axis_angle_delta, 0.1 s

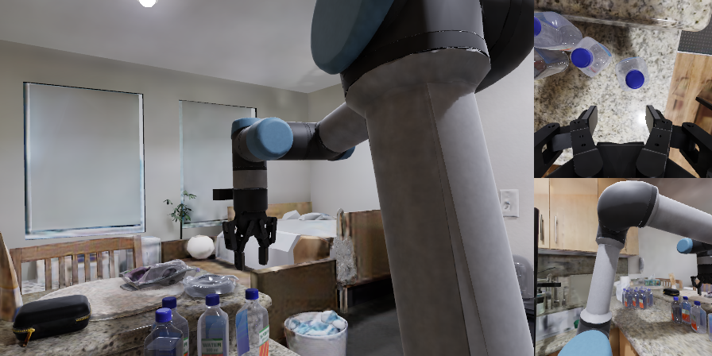R 588 -32 255, 0 0 -100, 12 -99 0, 55. Camera -67 396 422, 81 -59 1, -59 -81 -3

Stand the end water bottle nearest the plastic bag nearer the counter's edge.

position: 2.9 -1.6 -2.5; rotation: 0.00 0.00 1.00 17.3; gripper: 5.5
